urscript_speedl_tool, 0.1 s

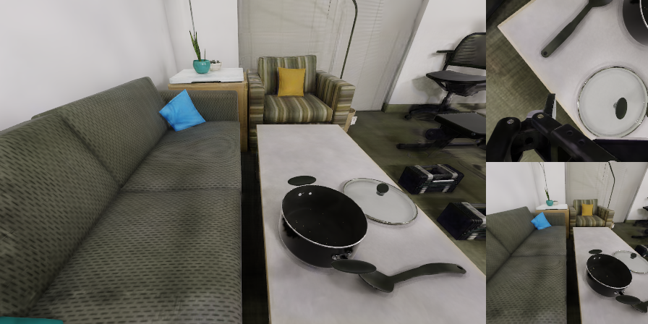R 554 182 345, -25 97 -8, -76 -15 63, 89. Camera 526, -1 55 84, 100 1 0

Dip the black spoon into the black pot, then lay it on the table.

speedl(in_tool([0.045, -0.074, 0.384, -0.26, 0.41, 1.03]), a=5)
rq_move(1)
